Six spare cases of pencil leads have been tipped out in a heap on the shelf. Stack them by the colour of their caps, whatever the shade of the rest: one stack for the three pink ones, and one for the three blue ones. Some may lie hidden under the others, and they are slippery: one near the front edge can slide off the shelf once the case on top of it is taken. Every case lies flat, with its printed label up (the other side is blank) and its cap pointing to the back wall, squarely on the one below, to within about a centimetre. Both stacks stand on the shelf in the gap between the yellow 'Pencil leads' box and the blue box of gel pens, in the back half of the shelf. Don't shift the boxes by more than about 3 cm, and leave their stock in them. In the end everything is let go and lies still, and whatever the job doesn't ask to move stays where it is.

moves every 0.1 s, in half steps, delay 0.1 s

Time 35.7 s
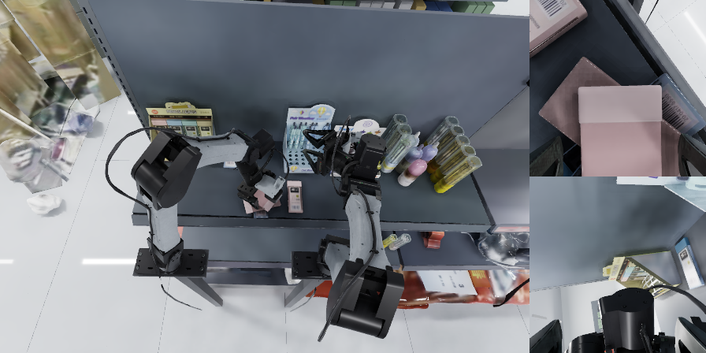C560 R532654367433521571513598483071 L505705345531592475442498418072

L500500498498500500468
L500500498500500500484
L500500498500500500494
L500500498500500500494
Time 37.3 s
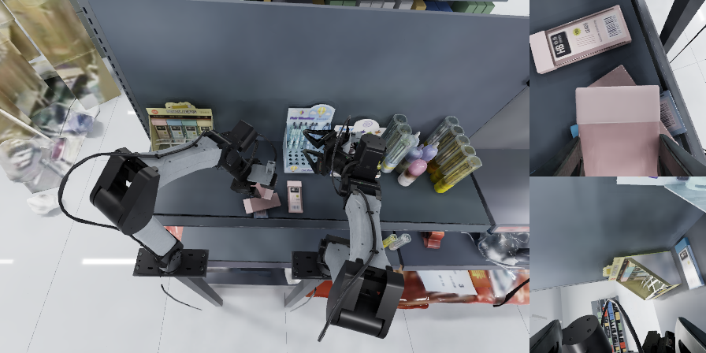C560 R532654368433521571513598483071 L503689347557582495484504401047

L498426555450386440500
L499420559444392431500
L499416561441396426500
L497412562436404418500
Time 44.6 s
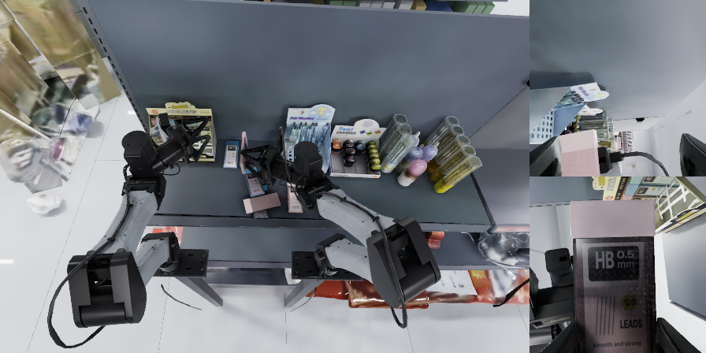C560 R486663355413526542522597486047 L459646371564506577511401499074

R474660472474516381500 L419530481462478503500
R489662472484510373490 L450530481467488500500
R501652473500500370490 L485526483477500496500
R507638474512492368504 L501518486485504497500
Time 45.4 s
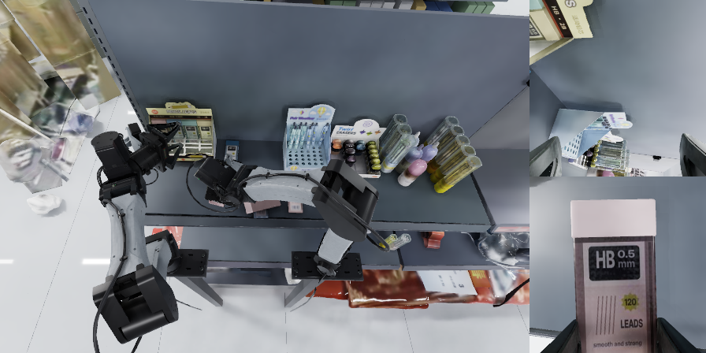C560 R468697345474588540595530496047 L446650368554521582513402516074

R543532502513494451504 L504496497
R542520504508500466500
R537514503505502475500
R531514502502504479500
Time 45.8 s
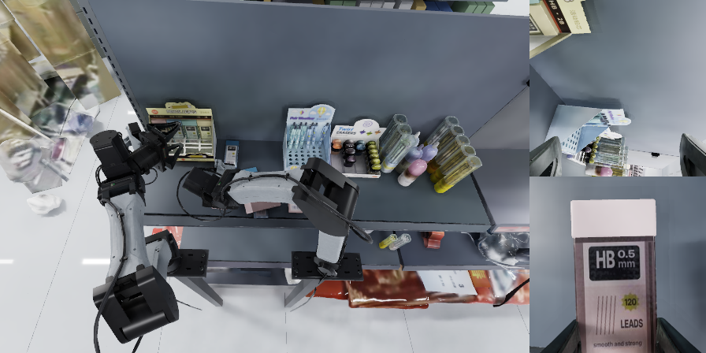C560 R470699345485589544599517501046 L447650368555521581512402517074

R527514501503502481500
R524514500501502484500
R522514498501502486500
R516510499500502490500
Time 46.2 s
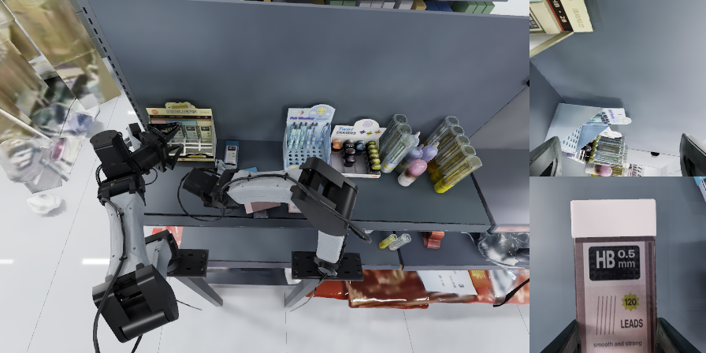C560 R473700345490589545599511500046 L447650368555521581512402518074

R510504498
hold
hold
hold
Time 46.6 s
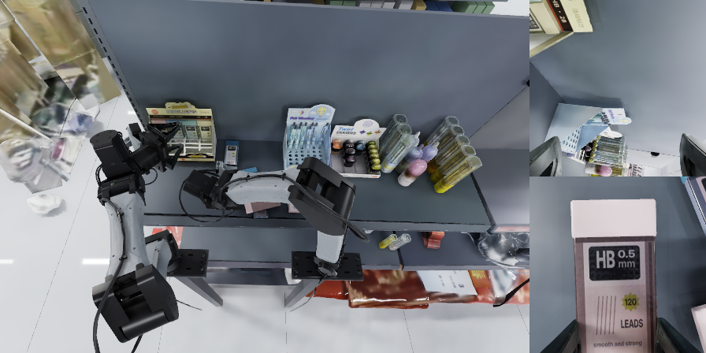C560 R474701345493589545600508500046 L447650368555521581512402518074

hold
R496502501
R496504503498500500500
R495508505498502498500
R495514507497502494500
R499514506497502494500
R501516506497502493500
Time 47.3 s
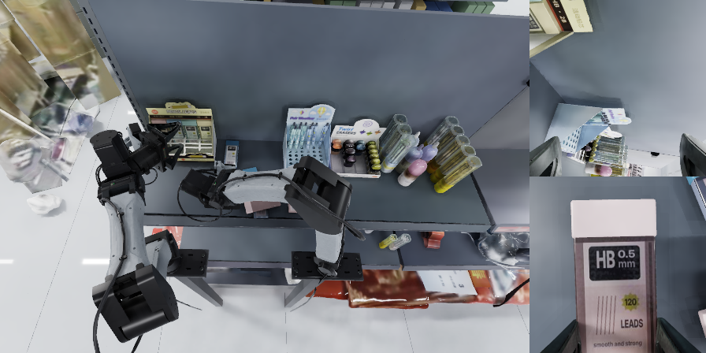C560 R473702345494589544600506500046 L447650368555521581512402518074

R503516506497502493500
R501518508497502493500
R501520508497502493500
R504520509497502493500
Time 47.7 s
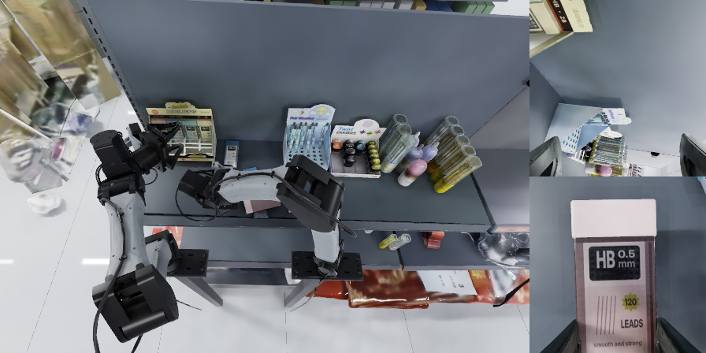C560 R472704346496590543600504500046 L447650368555521581512402518074

R504518509497502493500
R508518509497502493500
R508520509497502493500
R509520506497502494500
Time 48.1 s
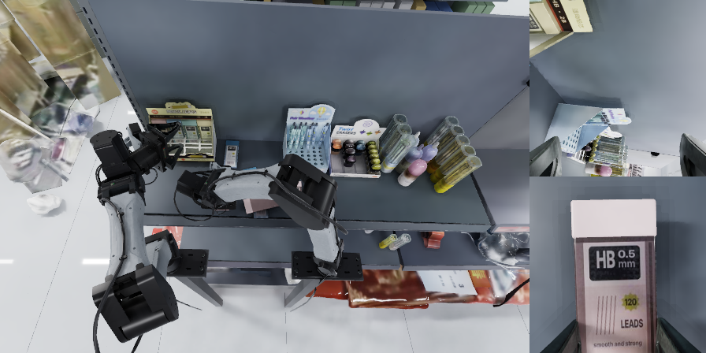C560 R471707347499591542600501500046 L447650368555521581512402518074

R509522506497502494500
R509520506499502494500
R507520507
R507522507
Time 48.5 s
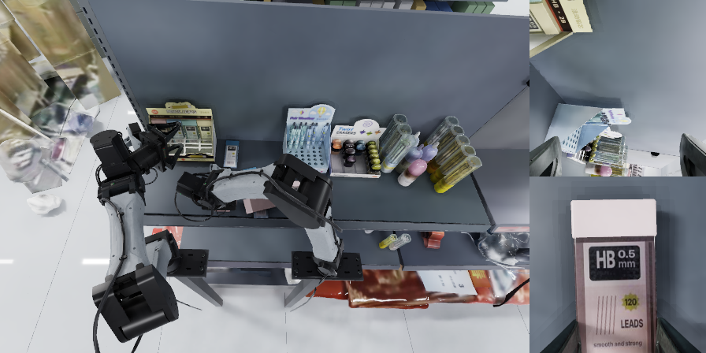C560 R472709346502591541600498500046 L447650368555521581512402517074

R505520505497502496500
R505522505
R500500500500500500500
R500500500
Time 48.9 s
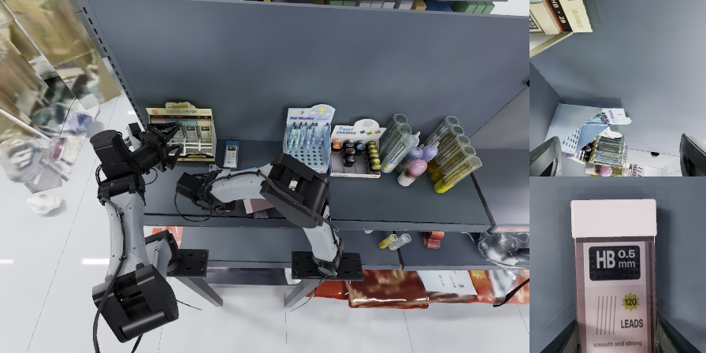C560 R471710347502591542600498500046 L447650368555521581512402517074

hold
hold
R503500504500500500525
R501500504500500500525
R500500502500500500516
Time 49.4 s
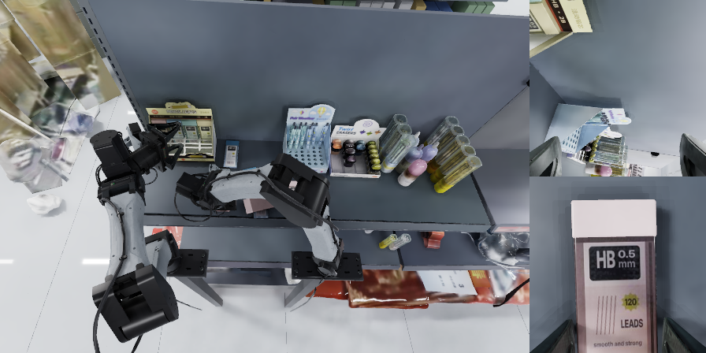C560 R471710347502591542600498500070 L447650368555521581512402517074

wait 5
R500492500500500502500
R500482500503500506500
R505462503504498511500
R509440504507496517500
R539428515507488517500
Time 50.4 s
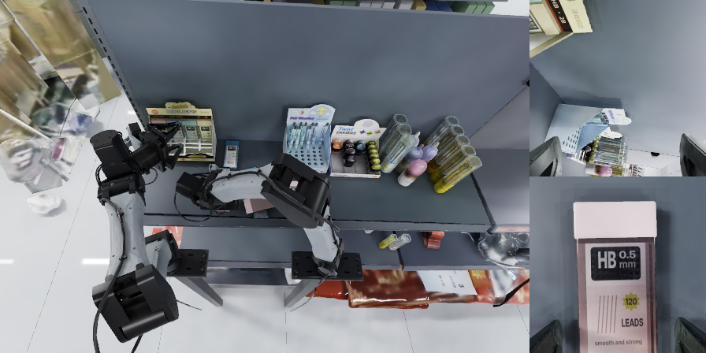C560 R471707347500590543600500501070 L447650368555521581512402517074

R562428527505482517500
R597450541502470510500
R612472546497456505500
R605490539494450501500
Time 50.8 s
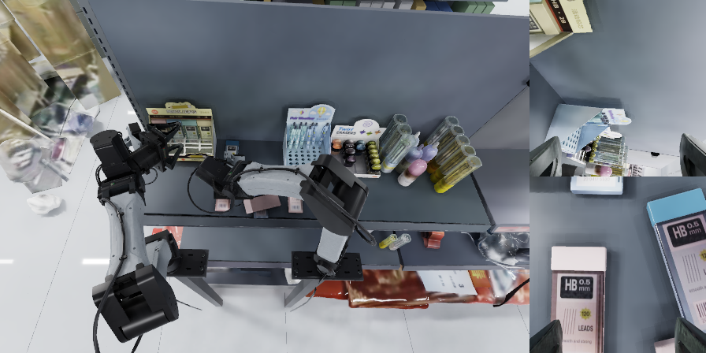C560 R487698355492588546600505507070 L447650368555521581512402517074

R585496531494446501500
R535498512497456505500
R501498496497466507500
R481498487500476508500
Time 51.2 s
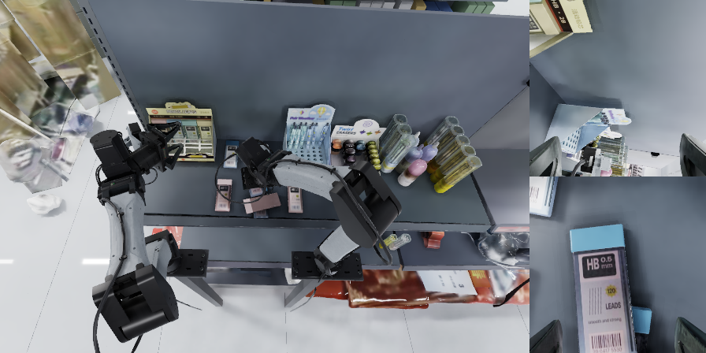C560 R500697361488590542597503522070 L447650368555521581512402517074

R481498487500484508500
R486498488498490509500
R488498488498492509500
R490496490500494508500
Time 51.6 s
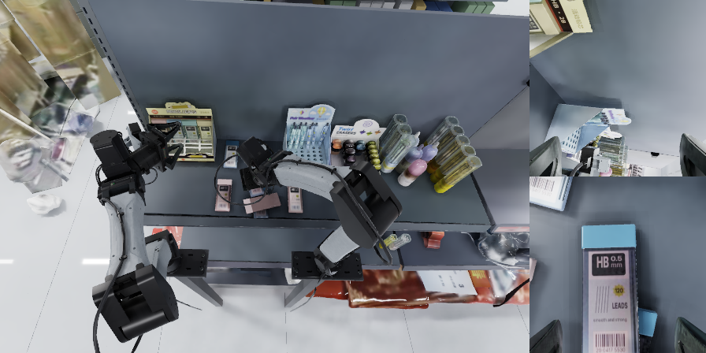C560 R498697360484590541596504528070 L447650368555521581512402517074

R495496493499496506500
R495496497
hold
hold
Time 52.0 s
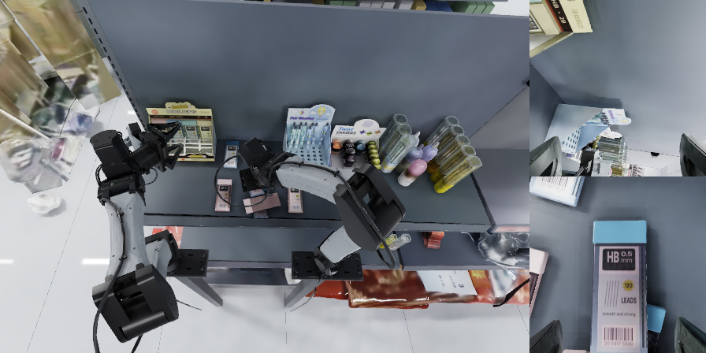C560 R498697359480590540595507530070 L447650368555521581512402517074

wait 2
R499518506493502493500
R498536513486504488500
R495552517481504483500
R495556515479504484500
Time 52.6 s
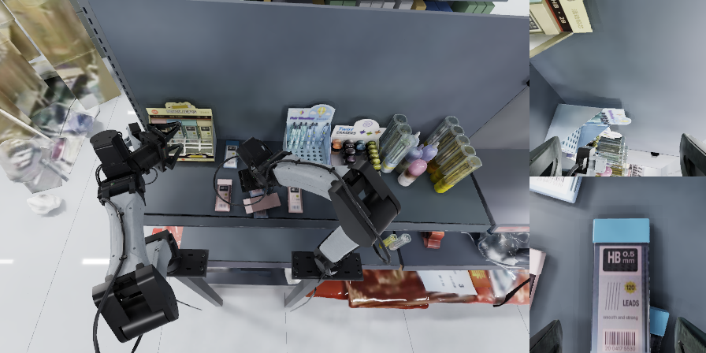C560 R496701360484592536595505530070 L447650368555521581512402517074

R500546512483504487500
R504536509486504488500
R505526507490504492500
R503520507491504494500
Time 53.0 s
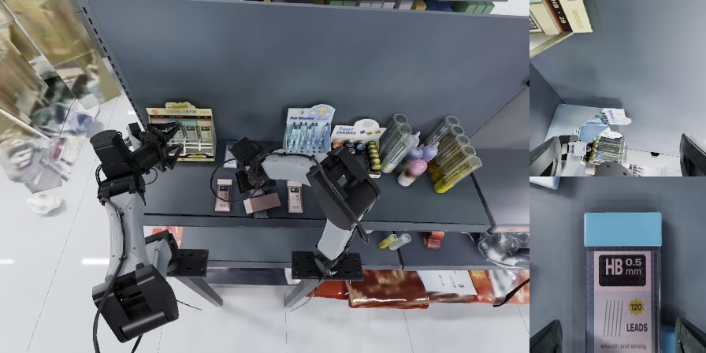C560 R496707361489595530596502529070 L447650368555521581512402517074

R505514505493504495500
R505508505495504495500
R507506503495504495500
R507506503495504495500
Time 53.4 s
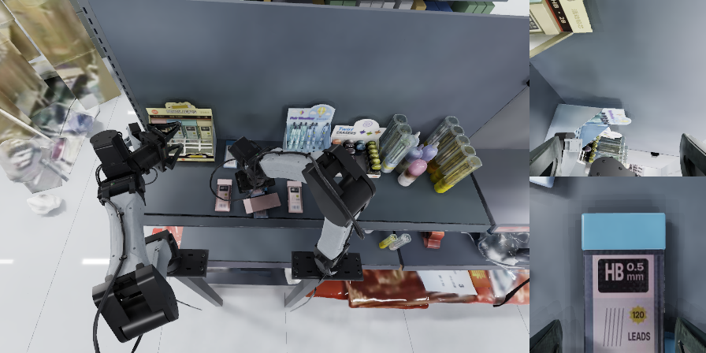C560 R496708361490595529596501529070 L447650368555521581512402517074

R507508503495504497500
R507508503
R506506501
hold
